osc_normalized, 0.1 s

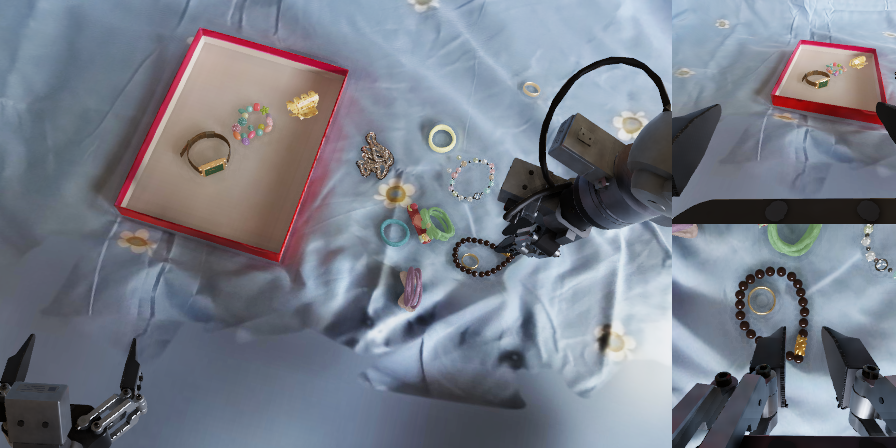R 544 -251 40, 21 36 -91, 84 -55 -2, 25. L 418 213 191, 95 -15 -26, -16 -99 -1, 98. Camera 101 6 997, 45 -5 -89, -12 -99 0

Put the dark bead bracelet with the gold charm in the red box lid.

[0.003, 0.012, -0.025, 0.000, 0.003, 0.004, 0.51, 0.000, 0.000, 0.000, 0.000, 0.000, 0.000, -1.00]
